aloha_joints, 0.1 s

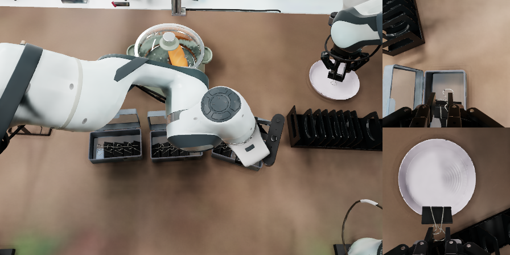R joints 4 20 2 -115 -18 125 34, 562 -526 127, -12 -26 -96, -27 -92 28, 20. L joints -47 46 -25 -90 35 155 22, 310 -207 114, 15 -39 -91, -91 30 -28, 21. Camera -8 2 863, 45 -4 -89, -2 -100 4
[-0.813, 0.807, -0.431, -1.568, 0.608, 2.700, 0.389, 0.24, 0.066, 0.347, 0.038, -2.006, -0.322, 2.184, 0.595, 0.23]

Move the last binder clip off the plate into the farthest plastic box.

[-0.823, 0.832, -0.432, -1.533, 0.612, 2.687, 0.409, 0.00, 0.066, 0.347, 0.038, -2.006, -0.322, 2.184, 0.595, 0.00]
